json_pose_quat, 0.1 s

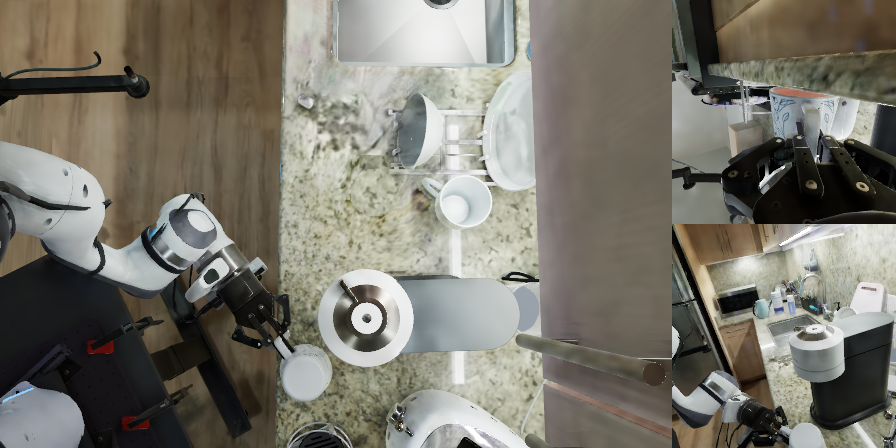R 439 -81 52, 17 -99 -2, 99 17 1, 14. Camera 566 -32 1132, 6 10 -99, 88 -48 1
{"arm": {"position": [0.439, -0.081, 0.052], "rotation": [0.536, 0.464, 0.545, -0.447], "gripper": 0.014}}

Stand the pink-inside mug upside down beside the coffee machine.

{"arm": {"position": [0.449, -0.081, 0.044], "rotation": [0.538, 0.455, 0.553, -0.445], "gripper": 0.004}}
